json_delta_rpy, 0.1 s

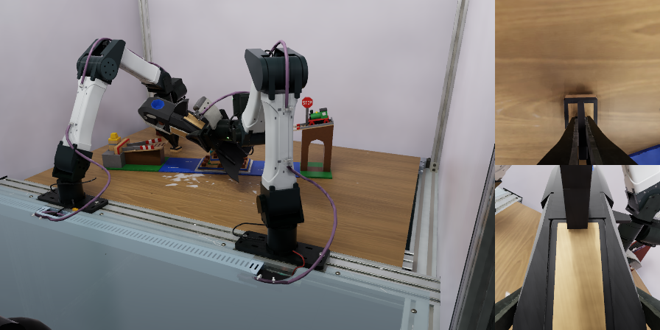R 243 49 169, 13 98 -12, 86 -5 50, 63. L 450 270 35, 25 -2 -97, -5 -100 0, 5. Camera -722 -550 503, 85 38 -37, 41 -91 0

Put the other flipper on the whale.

{"right": {"position": {"x": 1.0, "y": 0.4, "z": 0.3}, "rotation": {"roll": 1.1, "pitch": 4.5, "yaw": -2.2}, "grip": 0.57}, "left": {"rotation": {"roll": 0.0, "pitch": 0.0, "yaw": 0.1}, "grip": 0.00}}
